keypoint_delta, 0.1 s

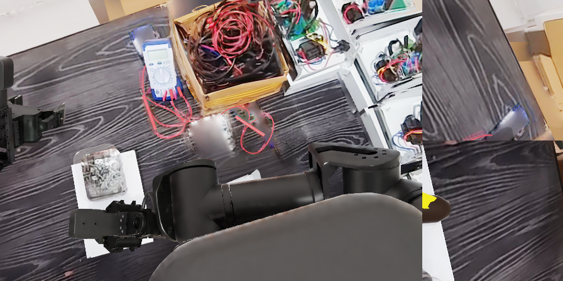R -226 857 25, -66 75 -1, 0 1 100, 25. L -330 754 256, 11 79 60, 98 0 -18, 81. Camera 939, 0 97 24, 100 0 0

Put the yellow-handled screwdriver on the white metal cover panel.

R499500499500500484500500517 L500500500495500501504500499
